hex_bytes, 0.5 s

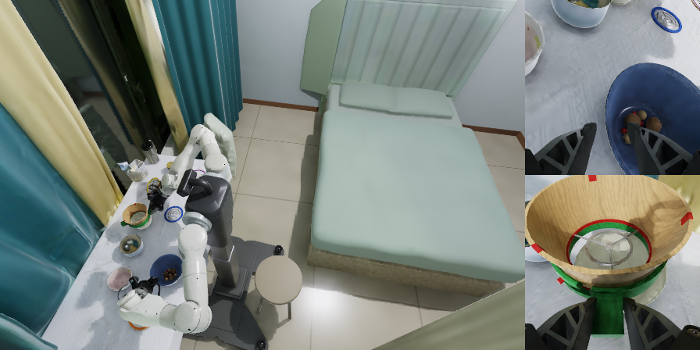R -665 1425 876, -63 69 -35, -49 1 87, 24. L -562 1414 461, -9 74 66, 81 -33 48, 29. Camera 1519, 0 78 63, 100 0 0

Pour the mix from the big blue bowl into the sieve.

8DC6CF82D8F77F870FFFB800800800800800800A3F
